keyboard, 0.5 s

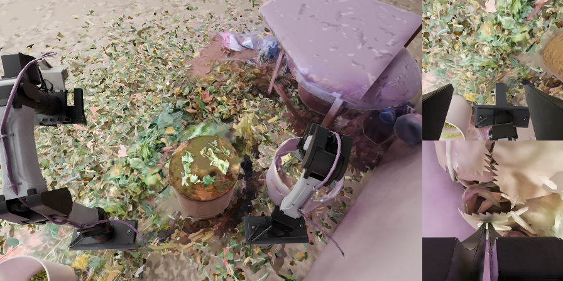R 435 972 489, 44 89 14, -69 44 -58, 2. L -422 617 422, -3 87 49, 100 1 6, 87. Camera 1218, 1 86 50, 100 -2 0

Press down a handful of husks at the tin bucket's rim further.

R> d5 f6 s8 k2 e1 x1
